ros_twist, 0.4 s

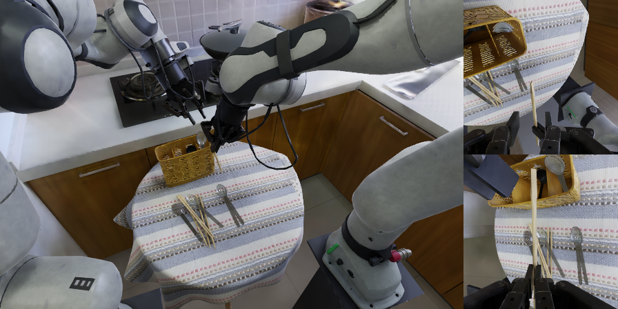R 323 -23 253, 3 37 -93, 2 -93 -37, 5. L 424 1 291, -50 -37 -78, -2 -90 44, 34. Camera -197 92 791, 65 -21 -73, -30 -95 0

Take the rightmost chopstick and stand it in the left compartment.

right_twist: {linear: {x: 0.002, y: -0.003, z: 0.000}, angular: {x: 0.00, y: 0.00, z: 0.00}}
right_gripper: {position: 0.000}
left_twist: {linear: {x: -0.002, y: 0.002, z: 0.002}, angular: {x: 0.00, y: 0.01, z: -0.03}}
left_gripper: {position: 0.034}
